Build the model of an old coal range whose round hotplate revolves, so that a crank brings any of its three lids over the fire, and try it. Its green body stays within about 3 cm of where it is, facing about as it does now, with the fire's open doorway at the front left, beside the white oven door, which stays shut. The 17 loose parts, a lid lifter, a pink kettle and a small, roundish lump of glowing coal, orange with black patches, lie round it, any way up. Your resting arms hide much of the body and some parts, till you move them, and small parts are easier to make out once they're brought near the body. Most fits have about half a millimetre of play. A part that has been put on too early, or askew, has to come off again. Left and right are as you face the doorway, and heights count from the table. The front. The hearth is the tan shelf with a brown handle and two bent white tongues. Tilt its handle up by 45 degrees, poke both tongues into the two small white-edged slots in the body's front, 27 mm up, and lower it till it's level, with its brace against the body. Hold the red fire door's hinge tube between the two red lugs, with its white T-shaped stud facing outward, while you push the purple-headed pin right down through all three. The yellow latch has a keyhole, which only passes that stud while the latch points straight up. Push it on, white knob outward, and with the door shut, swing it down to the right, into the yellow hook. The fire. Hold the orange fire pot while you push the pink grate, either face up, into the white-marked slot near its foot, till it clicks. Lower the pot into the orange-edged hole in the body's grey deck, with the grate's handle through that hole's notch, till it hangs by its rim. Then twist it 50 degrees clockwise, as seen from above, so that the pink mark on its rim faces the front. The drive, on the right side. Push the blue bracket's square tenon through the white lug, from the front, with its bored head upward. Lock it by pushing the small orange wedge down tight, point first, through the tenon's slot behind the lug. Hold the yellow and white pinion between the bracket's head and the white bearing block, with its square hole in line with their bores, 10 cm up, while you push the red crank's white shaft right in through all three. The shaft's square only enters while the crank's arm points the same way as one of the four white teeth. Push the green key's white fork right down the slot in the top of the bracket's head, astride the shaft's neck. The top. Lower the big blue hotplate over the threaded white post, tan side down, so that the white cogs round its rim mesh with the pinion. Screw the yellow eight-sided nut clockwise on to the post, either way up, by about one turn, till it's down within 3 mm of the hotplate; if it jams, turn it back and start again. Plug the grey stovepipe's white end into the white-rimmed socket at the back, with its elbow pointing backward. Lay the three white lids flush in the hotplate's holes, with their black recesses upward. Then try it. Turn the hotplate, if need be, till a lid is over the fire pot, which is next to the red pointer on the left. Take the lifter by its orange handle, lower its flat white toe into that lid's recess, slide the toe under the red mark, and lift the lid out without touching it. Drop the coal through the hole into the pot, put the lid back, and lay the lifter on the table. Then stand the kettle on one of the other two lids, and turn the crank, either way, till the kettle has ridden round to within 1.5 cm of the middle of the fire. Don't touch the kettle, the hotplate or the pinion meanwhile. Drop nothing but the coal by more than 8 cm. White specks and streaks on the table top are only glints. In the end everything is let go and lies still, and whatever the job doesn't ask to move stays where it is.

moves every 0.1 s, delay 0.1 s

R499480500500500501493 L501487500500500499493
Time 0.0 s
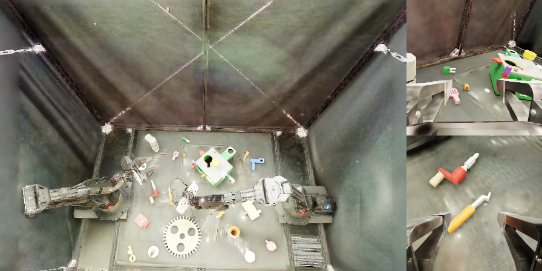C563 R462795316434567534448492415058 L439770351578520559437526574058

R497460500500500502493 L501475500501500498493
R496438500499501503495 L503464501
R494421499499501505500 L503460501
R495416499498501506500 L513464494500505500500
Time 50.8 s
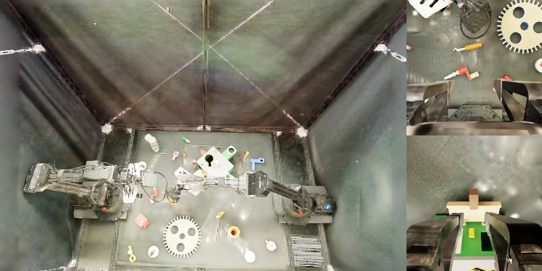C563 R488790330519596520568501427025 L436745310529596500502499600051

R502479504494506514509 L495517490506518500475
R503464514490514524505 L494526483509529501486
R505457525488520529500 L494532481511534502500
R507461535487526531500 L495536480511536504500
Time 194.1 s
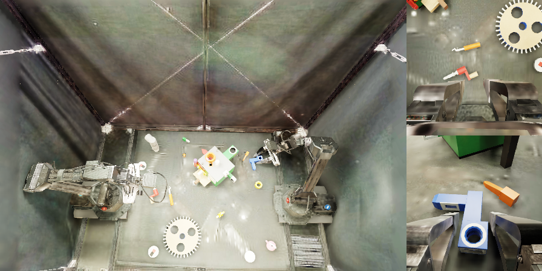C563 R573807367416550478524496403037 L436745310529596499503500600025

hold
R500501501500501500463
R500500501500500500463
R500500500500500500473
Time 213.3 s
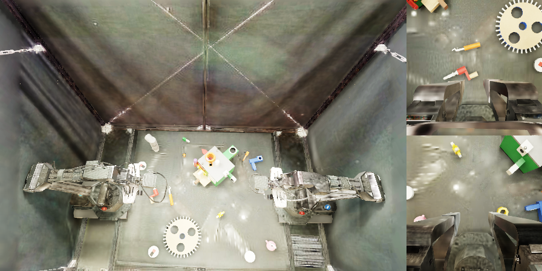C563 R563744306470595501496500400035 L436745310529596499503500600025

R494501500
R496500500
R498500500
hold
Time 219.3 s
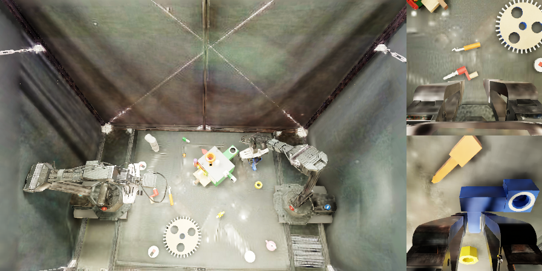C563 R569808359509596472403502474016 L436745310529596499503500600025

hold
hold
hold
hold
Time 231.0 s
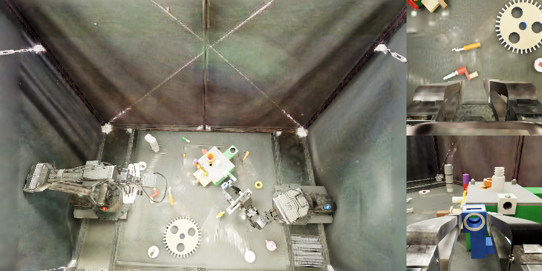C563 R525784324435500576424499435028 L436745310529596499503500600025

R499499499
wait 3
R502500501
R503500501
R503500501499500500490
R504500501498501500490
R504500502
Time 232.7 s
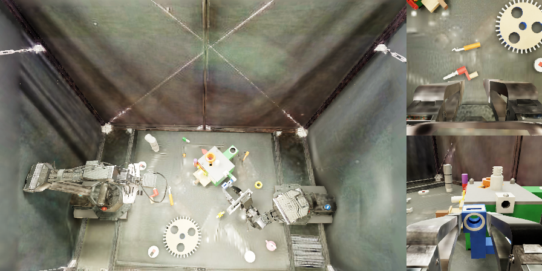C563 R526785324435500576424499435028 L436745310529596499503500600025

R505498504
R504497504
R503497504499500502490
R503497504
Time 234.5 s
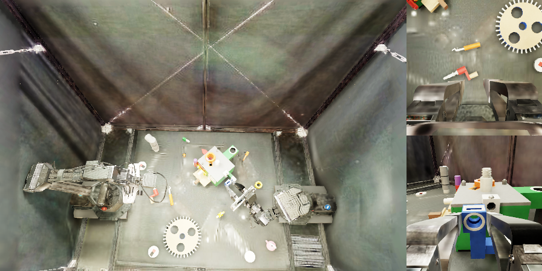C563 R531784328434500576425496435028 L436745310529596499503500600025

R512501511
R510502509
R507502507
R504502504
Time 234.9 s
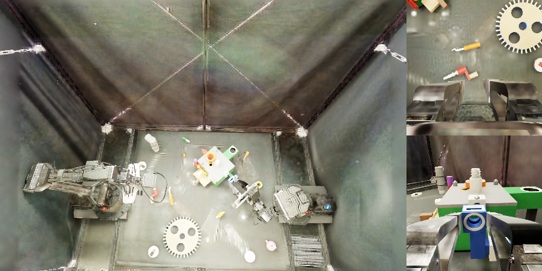C563 R534784332435500576424496435028 L436745310529596499503500600025

R502502503
R502502503
R502502502
R502502503
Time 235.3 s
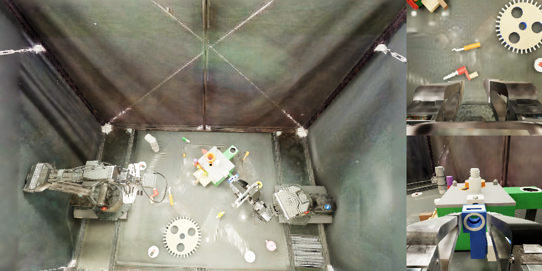C563 R535784332434500575425496434028 L436745310529596499503500600025

R502502503
R502502502
R501502502
R501501502
R501502501
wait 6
R502502502
R502504502501500498490
R503502502
R503500503
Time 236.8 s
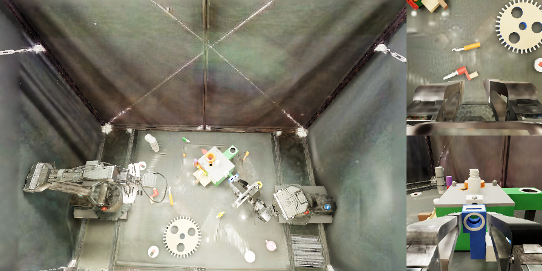C563 R535784332434499575425497434028 L436745310529596499503500600025

R503501503500501499490
R502501503
R502501503
R502501502
R502501502
R502501502
R502501502
R501501502
R501501502
R501501502
R501501502
R502501502
R501501502
R501501502
R502501502
R501501502
R501501502
R501501501
R500500500
R501501500500500500514
R501501500500500500513
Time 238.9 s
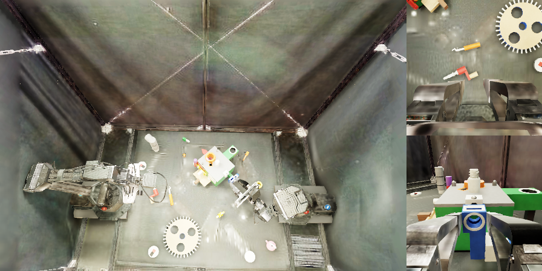C563 R535784332434499575425498434028 L436745310529596499503500600025

R500500500500500500510
R498499496
R498498495
R498498495
R498498496
R498498496
R498499497
R498498497
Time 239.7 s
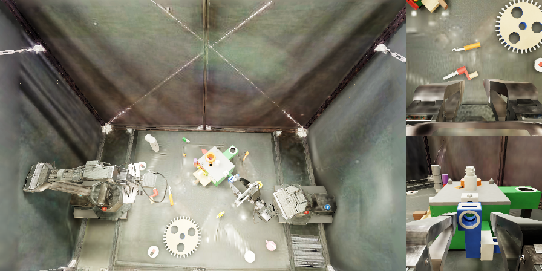C563 R536785333435500576424499435039 L436745310529596499503500600025

R498498498
R499499499
hold
R503499497
R506500494
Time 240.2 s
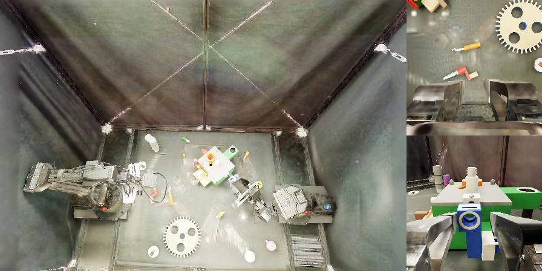C563 R536785333435499576424499435039 L436745310529596499503500600025

R512500488
R517501484
R517501481
R517500481
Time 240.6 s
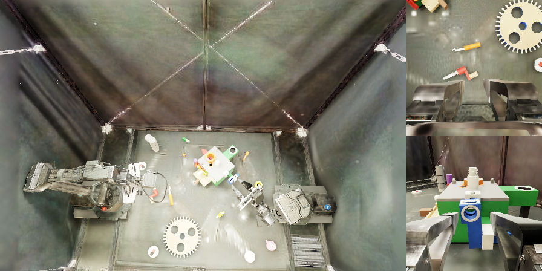C563 R539784328434499575425498434039 L436745310529596499503500600025

R511501490
R506501497
R503501502
R503501503
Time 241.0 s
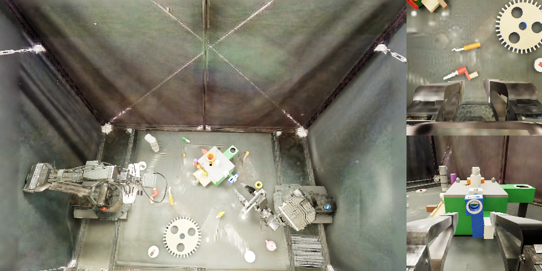C563 R542784324434499575425499434039 L436745310529596499503500600025

R502501503
R502501502
R501501502
R501501502
hold
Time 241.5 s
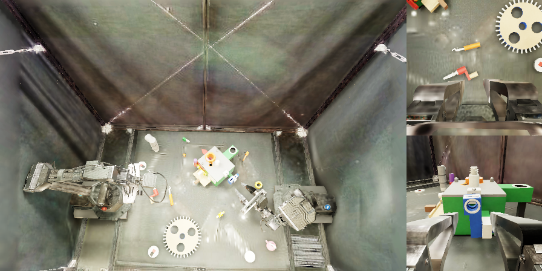C563 R543784324434499575425498434039 L436745310529596499503500600025

hold
R505505516500507498493
R511509532501513496493
R517512549500520497500
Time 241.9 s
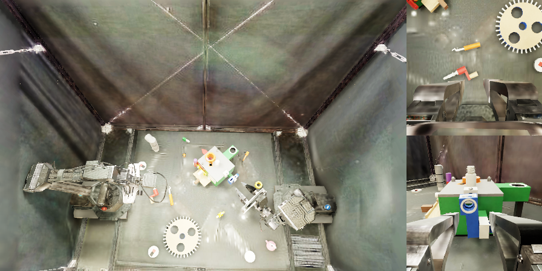C563 R544785327437500578422499437035 L436745310529596499503500600025

R520513555497523498500
R517510546486518504500
R512506533476511510500
R507503521469506516500
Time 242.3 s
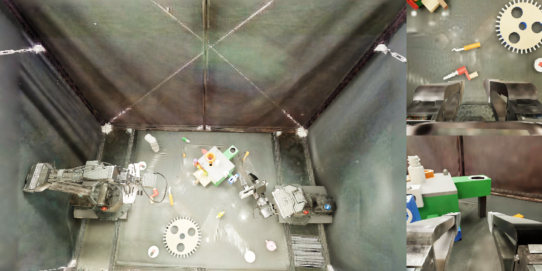C563 R551789345458509591409494459033 L436745310529596499503500600025

R505503516467504518500
R504504515466504519500
R504504515467505519500
R501503516469506519500
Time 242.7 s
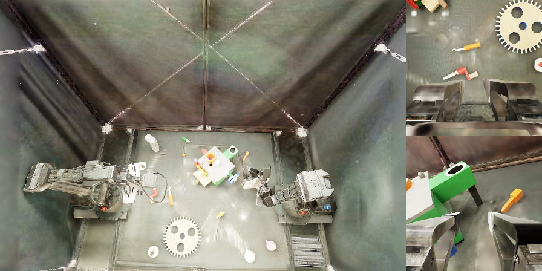C563 R554790352460536584412459476033 L436745310529596499503500600025

R498500517470506519500
R498500518473505516500
R500500519475505513500
R499500520476504510500
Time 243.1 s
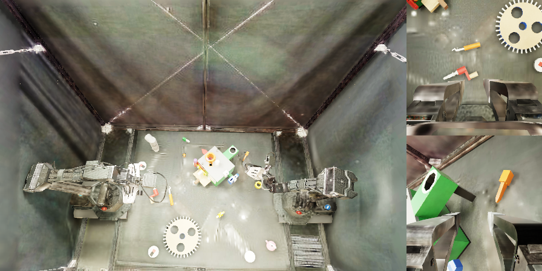C563 R557793358458557571423437505033 L436745310529596499503500600025

R498498521476504508500
R500502523473503504500
R501505525471502501500
R503505527468500497500
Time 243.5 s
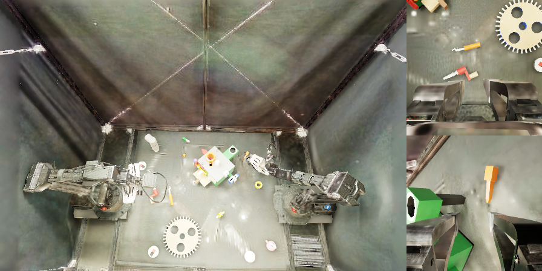C563 R559795364458575551430437534033 L436745310529596499503500600025

R505504528467498493500
R506503528469495489500
R506502526471493488500
R505501525474492486500
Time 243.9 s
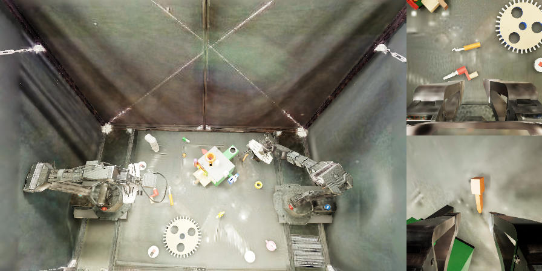C563 R562799371465592515426462556033 L436745310529596499503500600025

R506500524475492485500
R505498522480492485500
R505496519484493486500
R502495514492495492500
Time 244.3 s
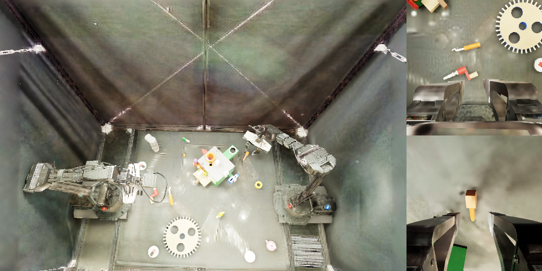C563 R565800376482597483418495557033 L436745310529596499503500600025

R500495510498497497500
R498495509
R497494509
R497494509
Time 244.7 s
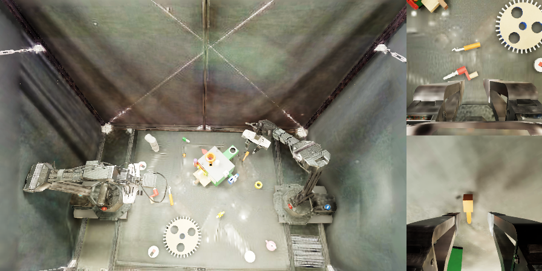C563 R566800377488596477416503555033 L436745310529596499503500600025

R497495509
R498497506
R499498503
R499498502
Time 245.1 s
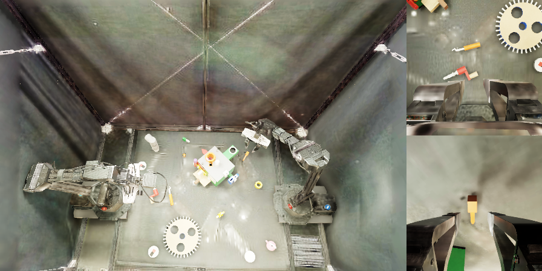C563 R565799379487597478416501554033 L436745310529596499503500600025

hold
hold
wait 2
R500510497
R500519493499500499500
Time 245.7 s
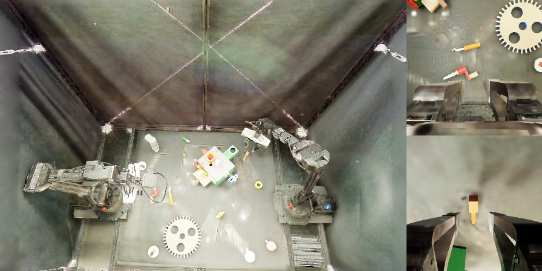C563 R565799380487597479416501554033 L436745310529596499503500600025

R499526491
R498529489
R496522491
R495514493500498501500
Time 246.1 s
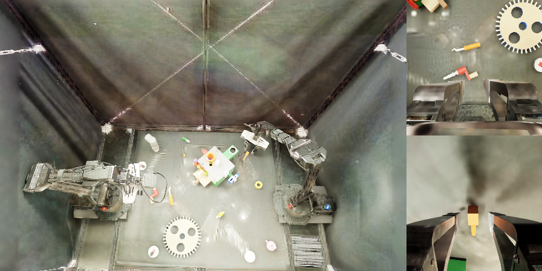C563 R565806379488597479417502556033 L436745310529596499503500600025

R497507494
R499505493
R500504493
R500503493
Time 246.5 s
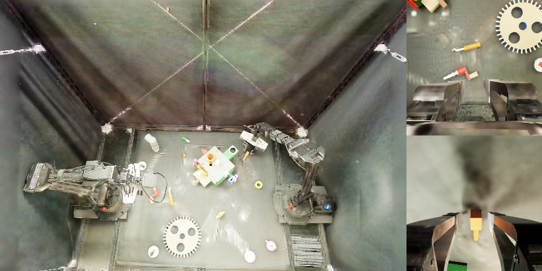C563 R564808379487597480416500555033 L436745310529596499503500600025

R500503492
R499502494
R499501497
hold
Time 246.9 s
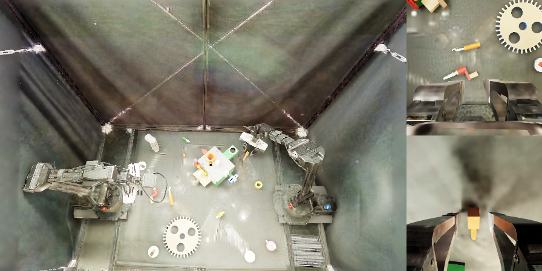C563 R564809378487597479416501554033 L436745310529596499503500600025

hold
R500500500500500500467
R500500500500500500467
R500500500500500500482
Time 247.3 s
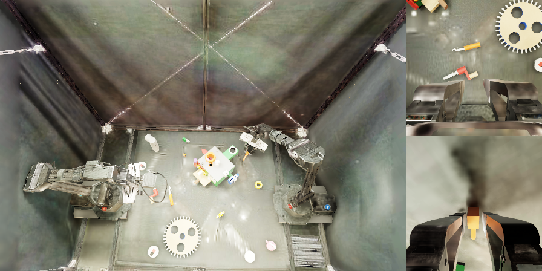C563 R564809378487597479416501554016 L436745310529596499503500600025

R500500500500500500488
R500500500500500500488
R500500500500500500488
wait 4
R499489502
R498478504502500501490
R499471502508496500490
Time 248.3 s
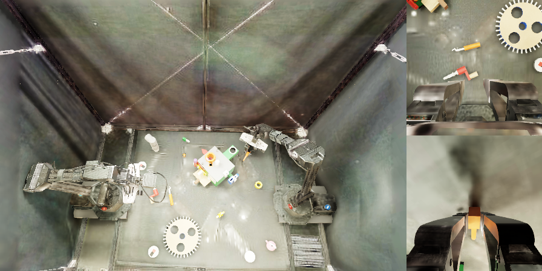C563 R564808377487597477416502554013 L436745310529596499503500600025

R499468502513492499490
R499473498521485498490
R498478497527480498490
R496480496531476499490
